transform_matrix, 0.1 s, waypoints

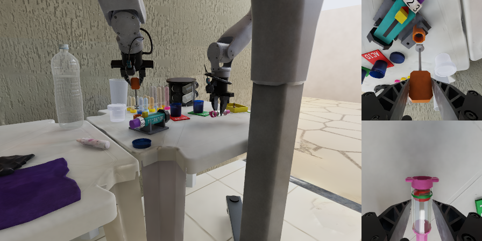R 280 -80 39, 1 2 -100, 100 -8 1, 28. L 424 234 179, 51 -33 -80, 55 84 0, 32. Camera -316 613 254, 75 -61 -27, -63 -78 -1
right matrix: 0.079 0.997 0.008 0.280 0.997 -0.079 0.018 -0.080 0.018 0.007 -1.000 0.039; gripper: 0.028
left matrix: -0.667 0.547 0.506 0.424 0.438 0.837 -0.329 0.234 -0.603 0.003 -0.797 0.179; gripper: 0.032

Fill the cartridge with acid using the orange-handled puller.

right matrix: 0.065 0.998 0.001 0.276 0.998 -0.065 0.001 -0.081 0.001 0.001 -1.000 0.033; gripper: 0.000
left matrix: -0.665 0.548 0.507 0.423 0.437 0.836 -0.331 0.234 -0.606 0.002 -0.796 0.179; gripper: 0.000
